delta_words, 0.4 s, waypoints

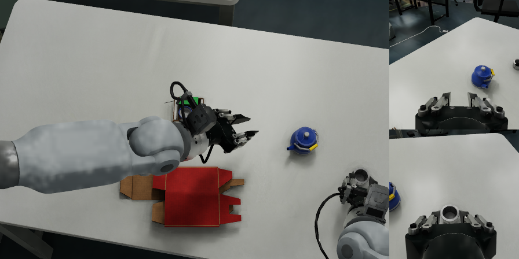R 367 1174 374, 23 70 67, 95 0 -32, 37. L 122 1110 469, 66 65 38, 50 0 -87, 32. Camera 1204, 0 92 38, 100 0 0

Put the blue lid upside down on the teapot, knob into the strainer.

R right 0 tipaway 0 close 8 L right 86 down 3 near 22 tipaway 1 cw 6 tipright 2 close 6
